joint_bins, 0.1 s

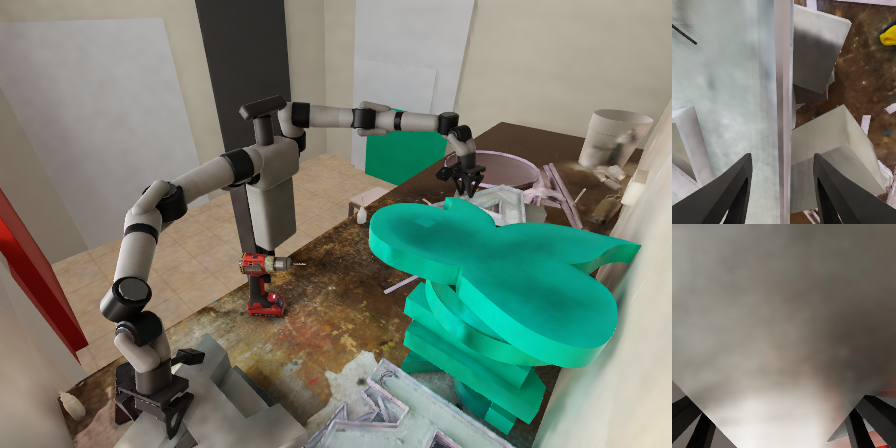R joints -34 87 -25 -60 -38 -43 -51, 350 -700 147, 15 -35 -92, 96 26 6, 74. L joints -83 25 -45 -29 -19 -37 -80, 611 277 277, 23 -5 -97, -84 49 -22, 39. Camera 793 -752 804, -47 68 -56, 83 56 0

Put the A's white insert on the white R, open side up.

129 128 127 127 128 130 129 93 128 128 127 128 129 128 128 114
